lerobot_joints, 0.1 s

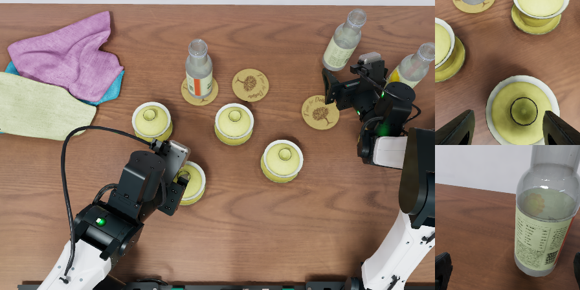R joints -9 118 48 55 -26 -6, 504 -264 101, 93 29 -24, 29 -96 -2, 90. L joints -28 53 32 -27 0 0, 243 122 136, 59 -31 -74, -47 -88 0, 52. Camera 23 45 913, 34 -2 -94, 0 -100 2
{"right_j1.pos": -9.2, "right_j2.pos": 118.4, "right_j3.pos": 47.5, "right_j4.pos": 55.2, "right_j5.pos": -26.3, "right_j6.pos": -5.5, "right_grip.pos": 99, "left_j1.pos": -28.4, "left_j2.pos": 53.2, "left_j3.pos": 32.3, "left_j4.pos": -26.8, "left_j5.pos": 0.2, "left_j6.pos": 0.3, "left_grip.pos": 57}

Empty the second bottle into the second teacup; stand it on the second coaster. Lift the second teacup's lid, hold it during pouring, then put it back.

{"right_j1.pos": -9.7, "right_j2.pos": 117.0, "right_j3.pos": 47.7, "right_j4.pos": 55.8, "right_j5.pos": -22.2, "right_j6.pos": -3.6, "right_grip.pos": 100, "left_j1.pos": -29.8, "left_j2.pos": 51.0, "left_j3.pos": 31.5, "left_j4.pos": -27.9, "left_j5.pos": 0.7, "left_j6.pos": 0.1, "left_grip.pos": 58}
